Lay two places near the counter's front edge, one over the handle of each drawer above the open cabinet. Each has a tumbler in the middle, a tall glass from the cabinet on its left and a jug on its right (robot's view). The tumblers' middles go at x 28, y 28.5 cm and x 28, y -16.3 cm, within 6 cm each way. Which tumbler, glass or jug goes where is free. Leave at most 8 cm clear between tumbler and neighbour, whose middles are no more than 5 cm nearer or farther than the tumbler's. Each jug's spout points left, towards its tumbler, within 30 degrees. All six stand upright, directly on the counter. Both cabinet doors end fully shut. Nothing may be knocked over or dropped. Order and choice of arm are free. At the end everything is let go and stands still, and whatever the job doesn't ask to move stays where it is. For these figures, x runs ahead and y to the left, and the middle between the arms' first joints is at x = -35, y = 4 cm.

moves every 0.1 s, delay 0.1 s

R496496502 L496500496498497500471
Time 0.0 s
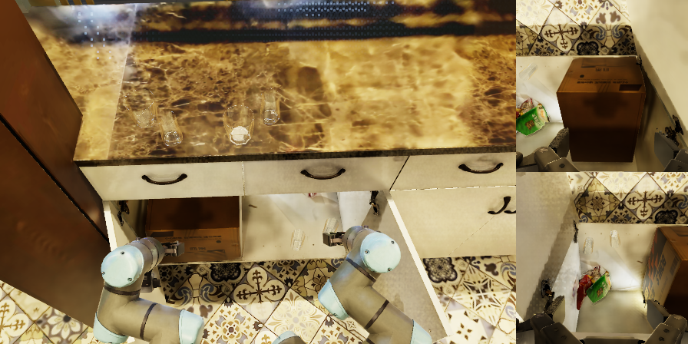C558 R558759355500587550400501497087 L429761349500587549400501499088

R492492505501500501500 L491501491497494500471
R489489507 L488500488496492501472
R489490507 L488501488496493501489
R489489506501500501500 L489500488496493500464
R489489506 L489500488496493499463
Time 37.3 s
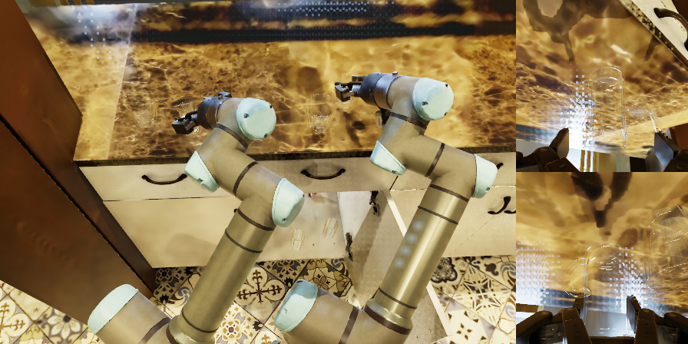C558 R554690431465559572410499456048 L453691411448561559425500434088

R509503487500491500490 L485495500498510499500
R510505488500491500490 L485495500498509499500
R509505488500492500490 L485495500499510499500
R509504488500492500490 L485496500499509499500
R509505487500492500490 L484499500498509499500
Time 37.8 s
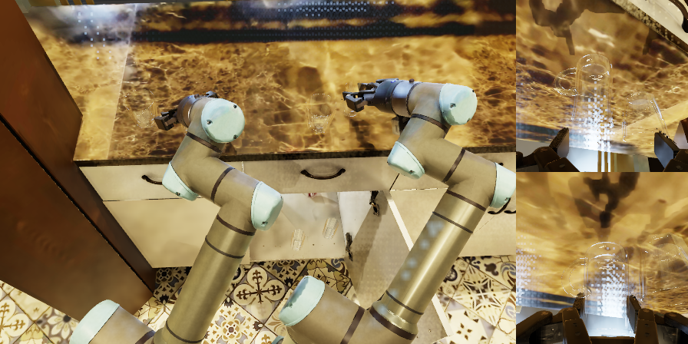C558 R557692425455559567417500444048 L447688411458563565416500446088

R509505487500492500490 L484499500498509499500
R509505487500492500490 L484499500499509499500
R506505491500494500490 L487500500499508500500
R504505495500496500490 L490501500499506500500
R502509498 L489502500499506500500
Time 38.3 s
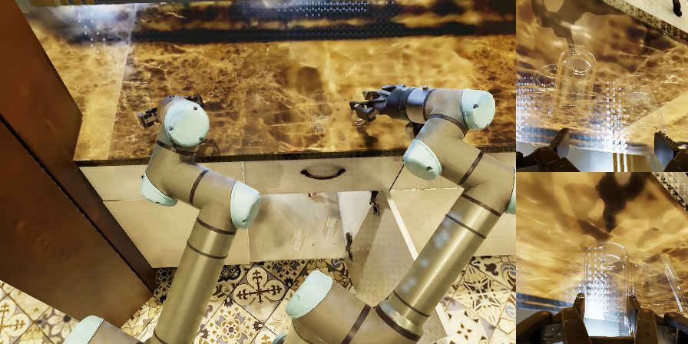C558 R561694420448559561424500435048 L440688411468565569409500458088

R502512499 L486501500499507499500
R501512500 L484502500498508499500
R500508499 L484502500498509500500
R500506500 L484502500499509500500
R500504499 L484503500499509500500
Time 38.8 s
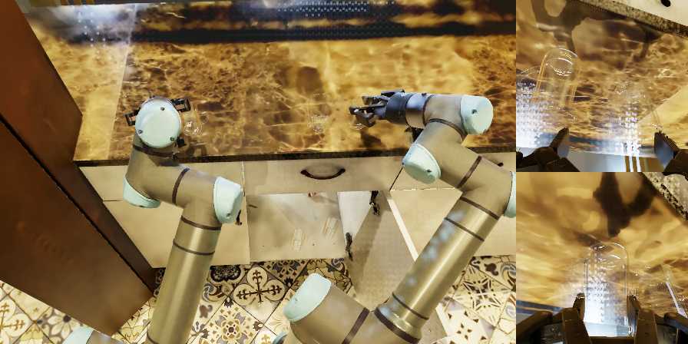C558 R561698420447559560425499434048 L434688411477566571405500469088

L485503500499508499500
R500499499500500500539 L484503500498508499500
R500499500500500500539 L484503500498508500500
R500499500500500500539 L484503501498509500500
R500501501500500500532 L485503501499509500500
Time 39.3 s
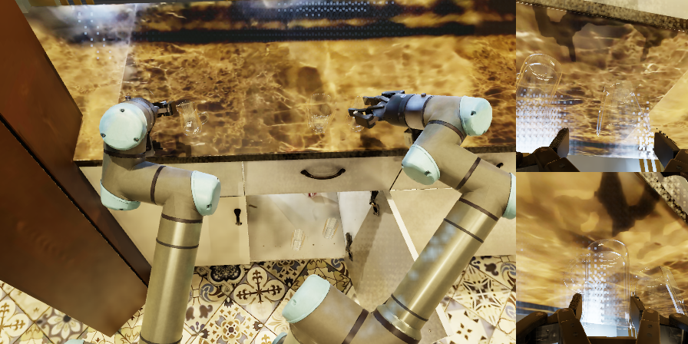C558 R561699419447559561425500434060 L427689410487568572402500482088

R500501501500500500521 L490502501499505499500
R503498497500500500509 L490501501500505500500
R505495494 L490503501499505500500
R507492492 L487503501499507500500
R506493494 L490503501498506500500
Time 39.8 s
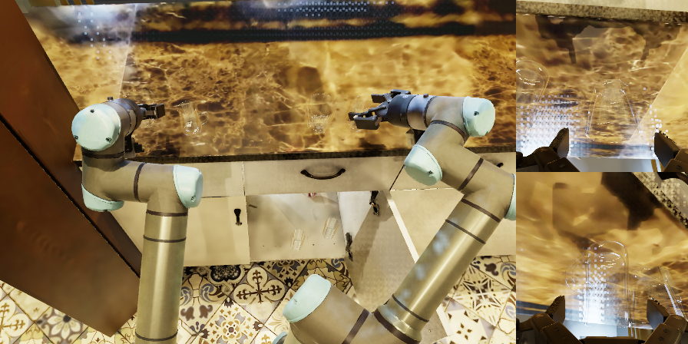C558 R562698418447559560425499434087 L422690411494569572400500492088

R506494494 L494501501499504500500
R505495494 L497501501
R505495494
R504495495
R504496496
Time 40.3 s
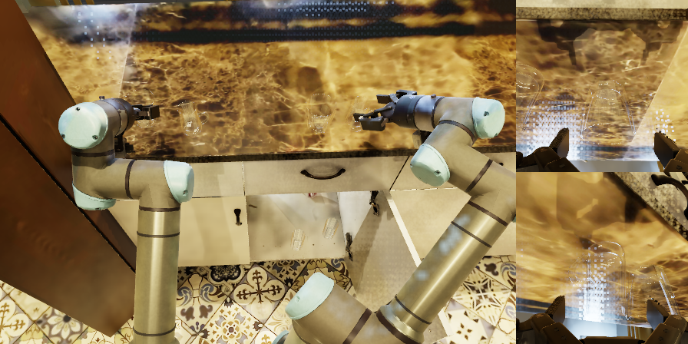C558 R564695415447559560425500434087 L420690411497570572400500497088

R504496496
R504497497
R503497497
R502497497
R502497497
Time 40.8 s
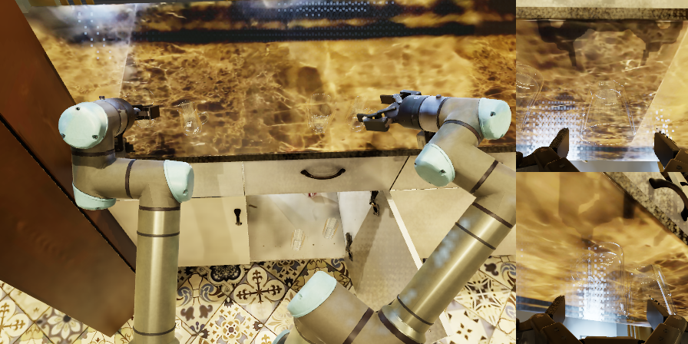C558 R566694414447559560425499434087 L420690411497570572400500497088

R502498498
R502500498500501500500
R501501498
R500501497500502500500
R500500497
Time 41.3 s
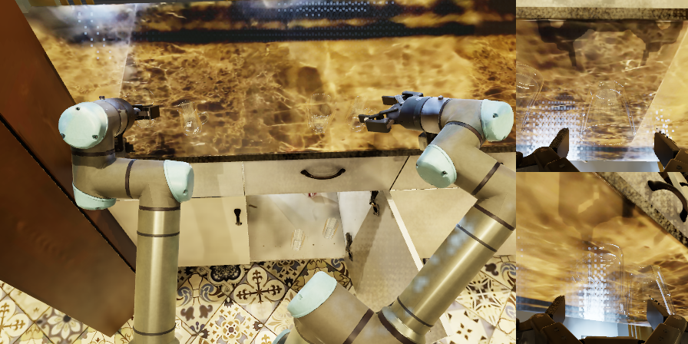C558 R567694413447559561424499435087 L420690411497570572400500497088

R500500497
R500500497500501499500
R500501496
R500500496
R500500497500501500500
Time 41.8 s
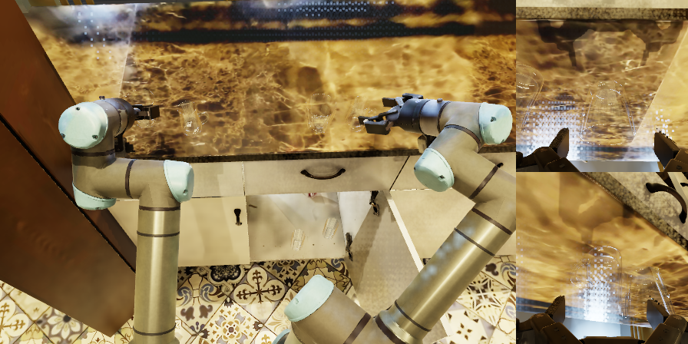C558 R567694412449560562423500436087 L420690411497570572400500497088

R500500497
R500501497
R500500497500501500500
hold
hold
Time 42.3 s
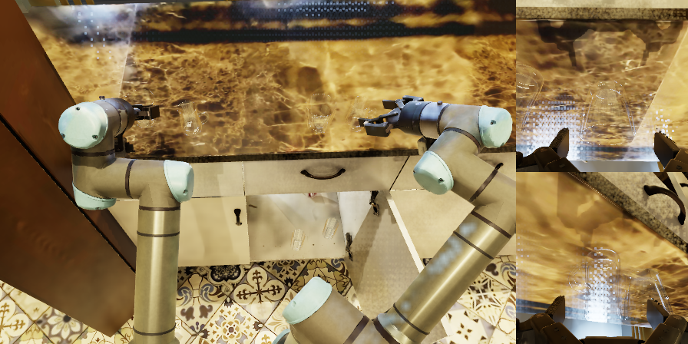C558 R567695411449560562422499437087 L420690411497570572400500497087

hold
hold
R500503495500502499500 L500504504
R501507490500505499500 L500509508
R501510487500506499500 L500512511
R501510487500506500500 L500512511
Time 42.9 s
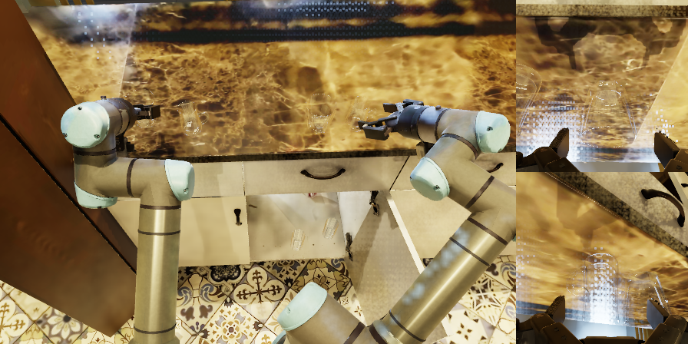C558 R567696408452560564420500440087 L420692413497570572400500497087

R501510487500506500500 L500511512
R501509487500506500500 L500511511
R501510488500506500500 L500511511
R501510489499506500500 L500511511
R501512488499507500500 L500511512
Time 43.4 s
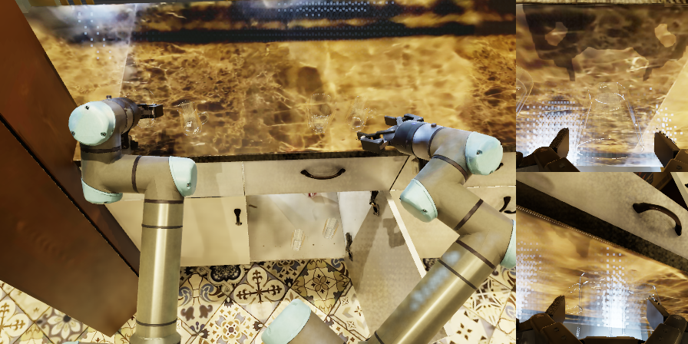C558 R567701403458560568415500448087 L420697418497570572400500497087

R501511488499506500500 L500511511
R501512488500506500500 L499511511
R501510489500506500500 L499510511
R501511489500506499500 L499508509
R501511489499506499500 L500507507
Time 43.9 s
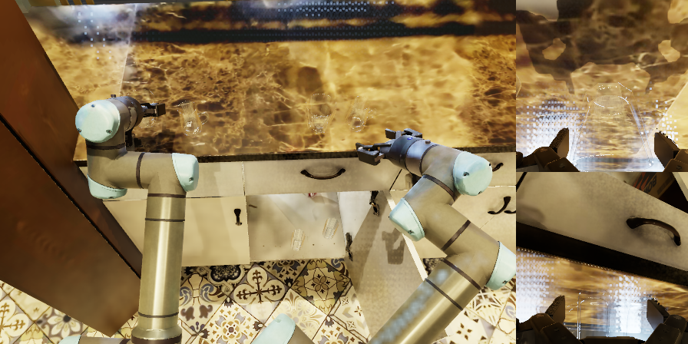C558 R568706397466561572410500457087 L419702423497570572400500497087

R501513490499506500500 L500504504500499500460
R500512490500506500500 L500502502500499500460
R500508494500503500500 L500500500500499500460
R500507494500503500500 L501500500500500500460
R501508495499503500500 L501500500500500500460
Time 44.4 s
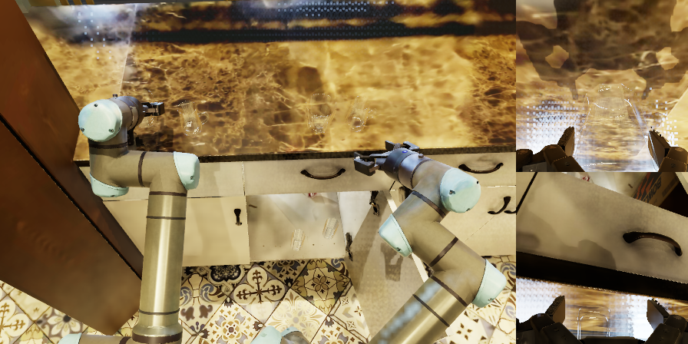C558 R568710393472561574407500464087 L419704424497570572400500496078

R501510494500504500500 L501500500500500500460
R501509495500504500500
R501507496
R501506496499503500500 L500498500
R500505496 L500497500
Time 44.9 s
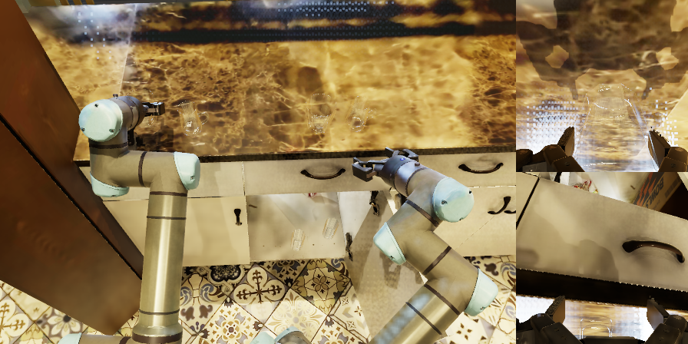C558 R568714391475561575405500469087 L419704424497570572400500496078

R500506496500503500500 L500495500
R499506497 L500494500
R501505497 L500495500
R501505498499501500500 L500495500
R500505498500502500500 L500495500
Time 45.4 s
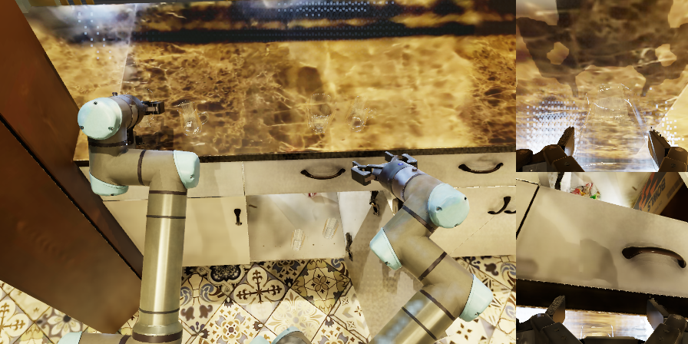C558 R568716389478562576404500472087 L419702424497570571400500496078

R500505498 L500494500
R499504498 L500495500
R500503499499501500500 L500495500
R500503499 L500496500
R500502499 L500496500
